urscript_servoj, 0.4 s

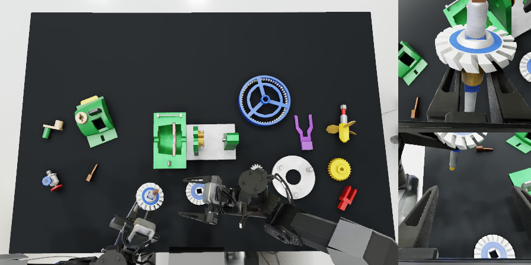R joints 53 90 -53 -22 25 -18, 257 38 200, 7 96 -28, 96 -14 -24, 73. L joints -84 71 -28 -37 69 20, 251 130 211, 85 -24 -48, -42 -86 -31, 22. Camera 325 3 853, 14 0 -99, 0 -100 0
servoj([0.9181, 1.5736, -0.9337, -0.3914, 0.4373, -0.3185]) # right
rq_move(57) # right
servoj([-1.4671, 1.2356, -0.4832, -0.6399, 1.2100, 0.3574]) # left
rq_move(195) # left

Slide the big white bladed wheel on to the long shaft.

servoj([0.9194, 1.5314, -0.7033, -0.5232, 0.2637, -0.3377]) # right
rq_move(59) # right
servoj([-1.4838, 1.2428, -0.5680, -0.4440, 1.2786, 0.0638]) # left
rq_move(255) # left
